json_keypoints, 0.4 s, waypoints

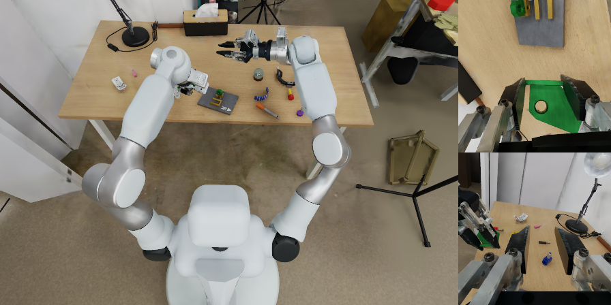R 631 10 270, 23 96 -17, 95 -19 23, 29. L 563 118 146, 54 -4 -84, -77 36 -52, 40. Camera -131 -18 877, 48 -1 -88, 0 -100 1
{"right": {"points": [602.5, -105.3, 290.3, 607.0, 14.4, 264.6, 654.2, 4.9, 276.1]}, "left": {"points": [497.8, 123.3, 246.9, 539.9, 129.4, 130.8, 586.3, 107.5, 162.0]}}

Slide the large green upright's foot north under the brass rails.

{"right": {"points": [602.6, -105.4, 290.2, 606.9, 14.3, 264.6, 654.7, 4.6, 276.2]}, "left": {"points": [501.6, 94.4, 256.4, 570.3, 116.9, 157.5, 596.2, 82.5, 179.5]}}
